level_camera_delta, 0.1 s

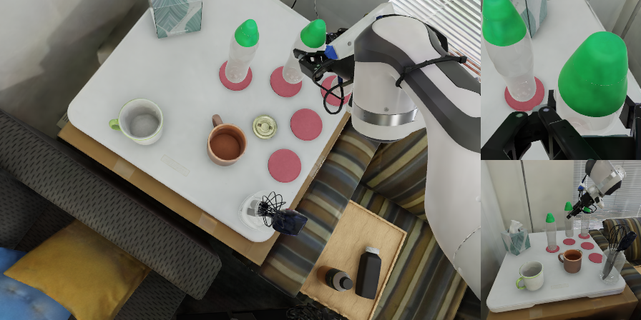R 243 651 371, -46 66 59, 76 -4 65, 60. Camera 852, 14 97 17, 99 -14 0

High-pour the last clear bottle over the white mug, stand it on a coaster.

R504512502503505505461
